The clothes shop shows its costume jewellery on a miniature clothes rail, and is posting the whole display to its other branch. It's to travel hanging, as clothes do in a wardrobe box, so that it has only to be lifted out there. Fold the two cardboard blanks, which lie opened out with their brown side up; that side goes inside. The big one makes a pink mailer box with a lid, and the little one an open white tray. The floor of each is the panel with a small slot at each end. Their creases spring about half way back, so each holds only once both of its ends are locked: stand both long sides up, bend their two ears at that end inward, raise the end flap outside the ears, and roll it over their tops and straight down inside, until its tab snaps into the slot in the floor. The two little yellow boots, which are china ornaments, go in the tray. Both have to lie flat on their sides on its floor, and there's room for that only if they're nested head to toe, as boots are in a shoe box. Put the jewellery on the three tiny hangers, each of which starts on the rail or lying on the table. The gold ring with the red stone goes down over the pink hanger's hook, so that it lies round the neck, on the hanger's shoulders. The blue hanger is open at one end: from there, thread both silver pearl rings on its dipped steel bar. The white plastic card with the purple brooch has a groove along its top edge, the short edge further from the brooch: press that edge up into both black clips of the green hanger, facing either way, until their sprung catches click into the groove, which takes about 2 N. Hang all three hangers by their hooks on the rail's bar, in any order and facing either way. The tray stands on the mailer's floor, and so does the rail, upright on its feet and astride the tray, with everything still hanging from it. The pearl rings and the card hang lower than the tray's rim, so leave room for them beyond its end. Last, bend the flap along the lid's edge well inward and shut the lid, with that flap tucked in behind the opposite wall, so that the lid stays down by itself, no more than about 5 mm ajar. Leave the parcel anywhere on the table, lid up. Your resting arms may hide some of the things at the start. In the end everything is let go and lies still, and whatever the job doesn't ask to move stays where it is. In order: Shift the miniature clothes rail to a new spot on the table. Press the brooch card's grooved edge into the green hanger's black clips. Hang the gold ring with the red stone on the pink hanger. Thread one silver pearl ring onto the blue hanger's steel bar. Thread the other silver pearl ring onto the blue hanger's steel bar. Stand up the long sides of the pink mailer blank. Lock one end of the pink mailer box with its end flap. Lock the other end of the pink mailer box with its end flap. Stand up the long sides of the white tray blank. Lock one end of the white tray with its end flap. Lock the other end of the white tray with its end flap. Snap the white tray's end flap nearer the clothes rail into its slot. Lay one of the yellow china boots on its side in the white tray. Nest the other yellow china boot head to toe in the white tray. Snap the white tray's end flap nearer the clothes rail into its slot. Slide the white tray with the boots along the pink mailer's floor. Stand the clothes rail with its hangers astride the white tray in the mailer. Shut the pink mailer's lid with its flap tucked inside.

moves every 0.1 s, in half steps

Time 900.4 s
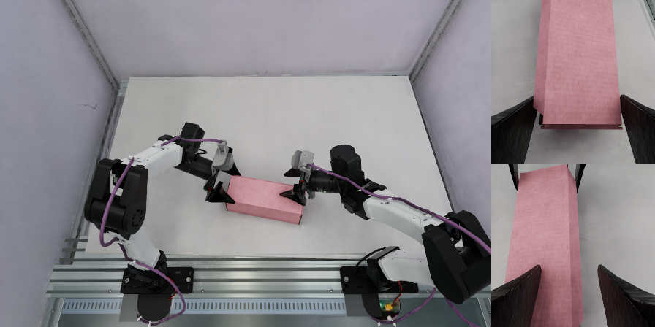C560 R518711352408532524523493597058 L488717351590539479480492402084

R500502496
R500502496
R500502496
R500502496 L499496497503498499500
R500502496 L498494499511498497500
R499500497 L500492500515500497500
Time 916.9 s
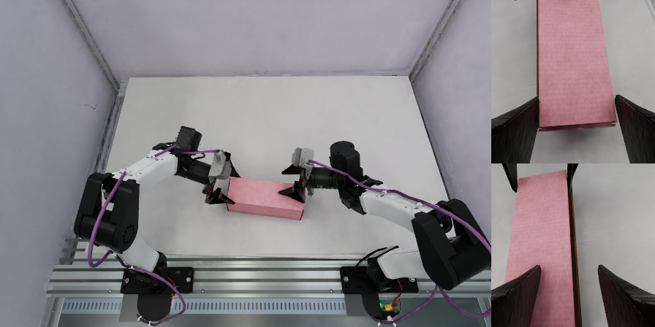C560 R517711354406529519519495598059 L488715349590539483479507402075

R505518507500508493500
R505518507499508495500
R505518507499508495500
R505516507500508493500
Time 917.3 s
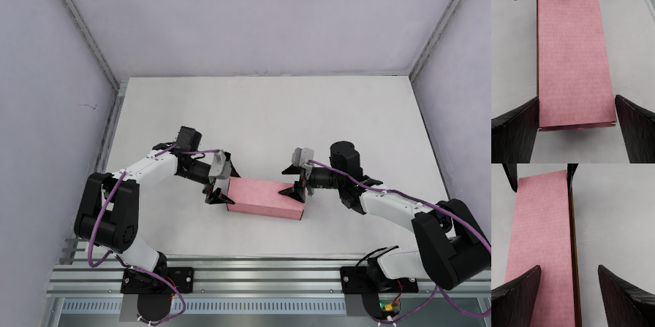C560 R517711354406529519519495598059 L488715349590539483479507402075

R505518507500508493500
R505516507499508495500
R505516507499508495500
R505516507500508493500
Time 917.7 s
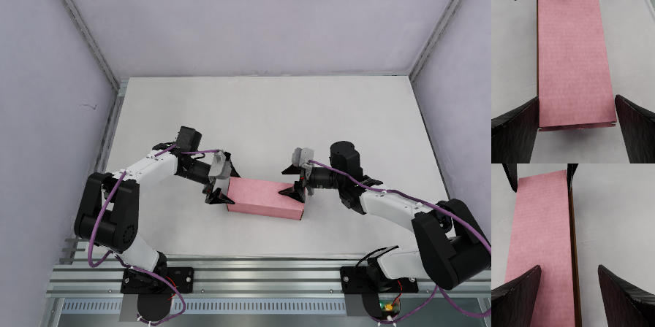C560 R517711354406529519519495598059 L488715349590539483479507402075

R505516507500508493500
R505516507499508495500
R505516507499508495500
R505516507500508493500
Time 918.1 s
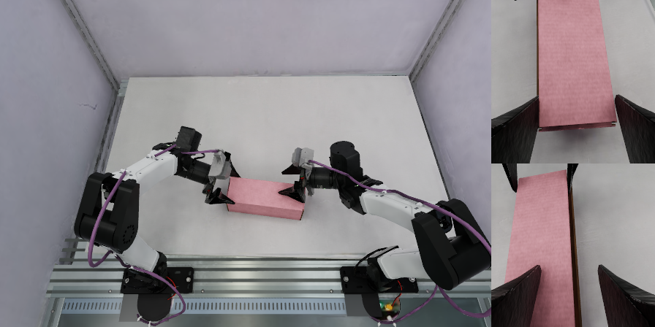C560 R517711354406529519519495598059 L488715349591539483479506402075

R505516507500508493500
R505518507499508495500
R505516507499508495500
R505516507500508493500
R505518507500508493500
R505516507499508495500
R505518507499508495500
R505516507499508495500
R504518505500508493500
R504518505499508495500
R502522504499508495500
R502526501499508495500
R502528501500508493500
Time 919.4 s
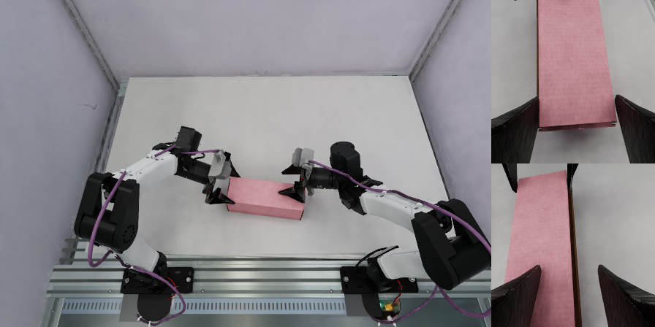C560 R517711354406528520519494598059 L488715349591539483479506402075

R502528504500508493500
R504530505498508492500
R505532503495508493500
R506534501495508493500
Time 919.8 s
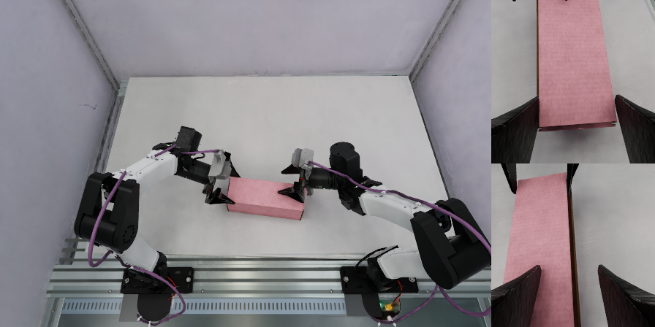C560 R517711354406527520519493598059 L488715349591539483479506402075

R506532501495508493500
R506532501496508491500
R506532501494508490500
R508534502494508490500
R508534502494508490500
R508534502494508490500
R508532502494508490500
R508532502494508490500
R508532502494508490500
R508534502494508490500
R506534501494508490500
R506534501494508490500
R508532502494508490500
R508532502494508490500
R508534502494508490500
R508536502494508490500
R508536502494508490500 L500500500500498500504
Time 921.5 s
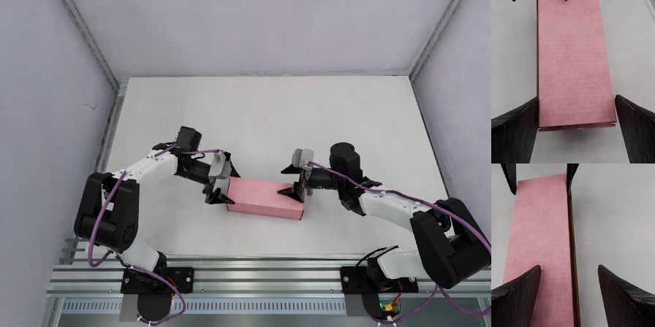C560 R517711354406527520519493598059 L488715349591539483479506402075

R508536502494508490500
R506536501494508490500
R507536500494508490500
R507538500493508492500
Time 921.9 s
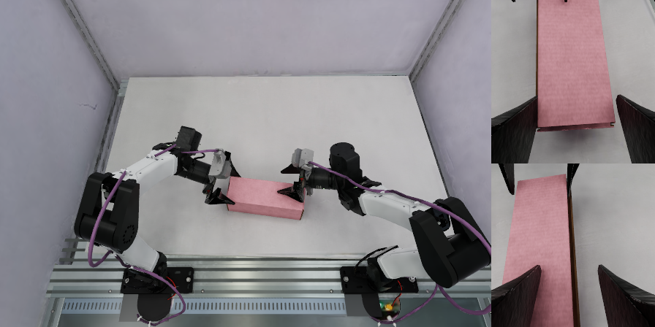C560 R517711354406527520519492598059 L488715350591539483479506402078

R508540498493508492500
R510540499492508490500
R508538498492508490500
R508536498492508490500
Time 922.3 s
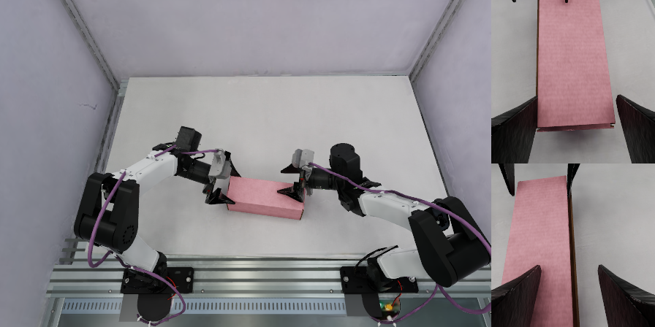C560 R516711355406526521519491598059 L488715350591539484480507402078

R508536498492508490500
R508538498490508489500
R508540498490508489500
R508540498490508489500
R510538499491508488500
R510536499493508489500
R508538498492508490500
R508538498493508489500
R508538498493508489500
R510538499491508488500
R510540499490508489500
R510538499490508489500
R508538498493508489500
R508536498493508489500
R508538498493508489500 L498500499502500501500
R510538499493508489500 L497498501504500500500
R510538499493508489500 L496496502507500500500
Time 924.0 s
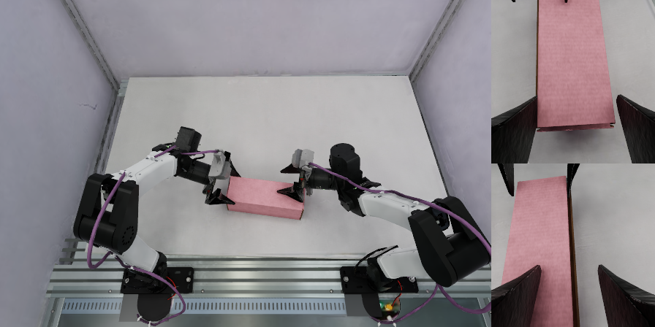C560 R516711355406526521519491598059 L488715350591539484480507402079

R510538499490508489500 L498496503508500498500
R509538496490508489500 L500494504509502496505
R503524490492502493500 L499498506511502497505
R502524492492502493500 L498502508510502499505
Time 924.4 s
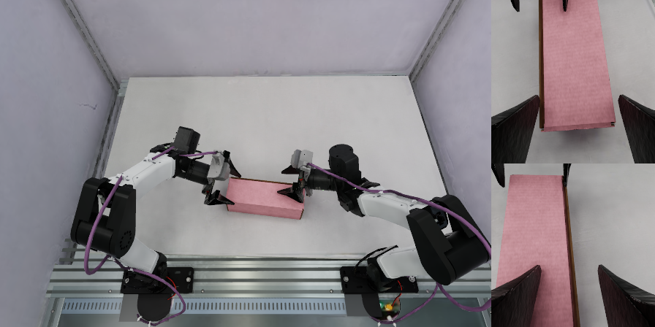C560 R517713355407528523521491597059 L488714349591539485480511403083

R505524491492502493500 L497502510510500499500
R504524493492502493500 L497502510508500498500
R504522493494502494500 L497504510505500499500
R502522492494502494500 L498508511
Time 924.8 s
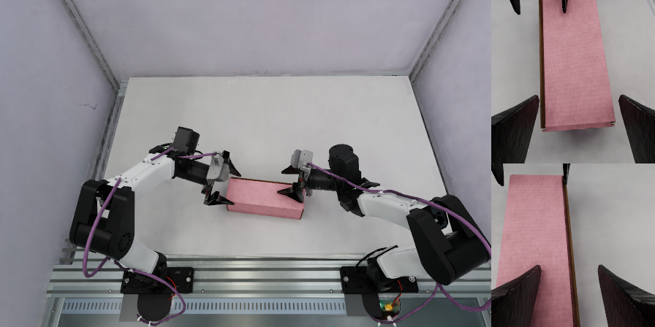C560 R517713355407528523521491597059 L488713349591538485479513403084

R502522492494502494500 L498508511
R503524490492502493500 L498508511
R505524491492502493500 L498508511
R505526491492502493500 L498508511
